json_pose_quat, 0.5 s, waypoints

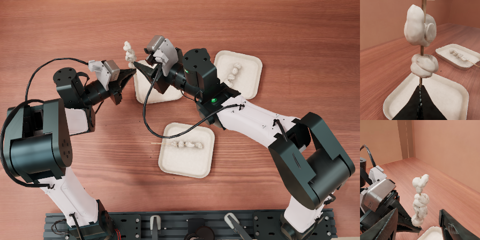R 402 126 217, 55 81 -18, 83 -56 0, 45. L 420 172 111, 57 -81 -14, -81 -58 3, 1. Camera 19 28 894, 31 1 -95, -2 -100 -2
{"right": {"position": [0.402, 0.126, 0.217], "rotation": [0.300, -0.680, -0.361, -0.564], "gripper": 0.045}, "left": {"position": [0.420, 0.172, 0.111], "rotation": [0.308, 0.676, -0.339, 0.577], "gripper": 0.001}}

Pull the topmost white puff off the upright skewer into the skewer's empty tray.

{"right": {"position": [0.428, 0.162, 0.231], "rotation": [0.298, -0.684, -0.359, -0.560], "gripper": 0.037}, "left": {"position": [0.420, 0.172, 0.112], "rotation": [0.306, 0.674, -0.342, 0.578], "gripper": 0.000}}
